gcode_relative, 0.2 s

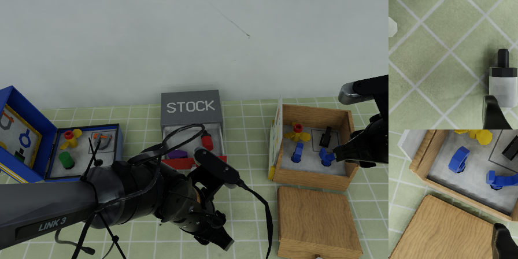R 351 -210 151, 45 11 -88, 23 -97 0, 20. L 286 37 49, 24 -26 -93, -72 -70 1, 32. Camera 24 42 581, 67 2 -74, -1 -100 -4

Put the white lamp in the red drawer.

T1 G91 G1 X0.0 Y0.0 Z0.0 A0.0 B0.0 C0.0 S19.4
T2 G91 G1 X4.2 Y-4.2 Z-4.6 A0.9 B0.5 C-0.4 S32.0
